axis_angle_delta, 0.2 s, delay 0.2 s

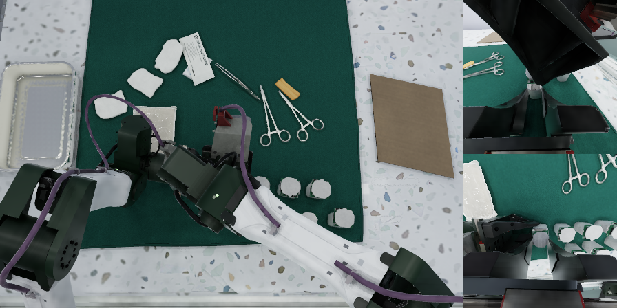R 293 29 77, 49 -7 -87, -13 -99 0, 34. L 302 45 27, -18 -98 -6, -98 18 2, 27. Camera 160 8 843, 24 2 -97, 0 -100 -2

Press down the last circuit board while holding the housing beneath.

right position: 0.7 0.0 -1.1; rotation: 0.29 0.54 0.79 1.0; gripper: 2.3
left position: 0.2 -0.1 0.1; rotation: 0.69 -0.27 0.67 0.7; gripper: 1.5
